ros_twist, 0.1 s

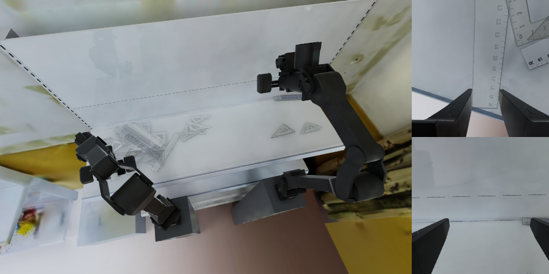R 362 -239 279, 78 -1 -63, -2 -100 0, 86. L 198 445 45, -5 22 -97, 17 -96 -22, 25. Camera -85 118 754, 47 -10 -87, -21 -98 0

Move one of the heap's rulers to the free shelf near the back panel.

right_twist: {linear: {x: 0.000, y: 0.000, z: 0.000}, angular: {x: 0.00, y: 0.00, z: 0.00}}
right_gripper: {position: 0.086}
left_twist: {linear: {x: -0.014, y: 0.076, z: 0.018}, angular: {x: 0.15, y: 0.07, z: -0.02}}
left_gripper: {position: 0.020}
